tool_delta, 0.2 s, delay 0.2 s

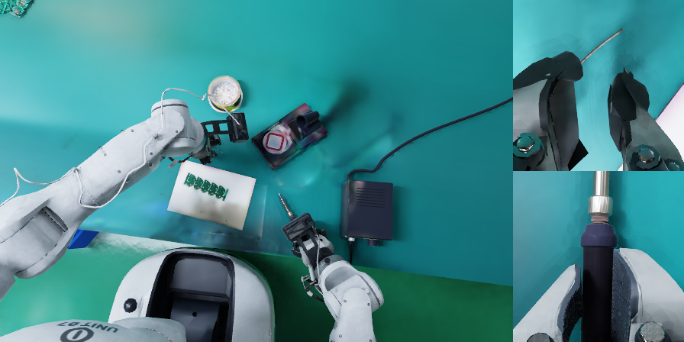R 110 926 14, -36 71 60, 86 0 52, 14. L -115 924 218, 20 98 6, 20 2 -98, 12. Camera 945, 0 99 17, 100 0 0

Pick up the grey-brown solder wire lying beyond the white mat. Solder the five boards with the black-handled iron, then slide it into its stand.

R500500500500500500494 L500488503495502543501
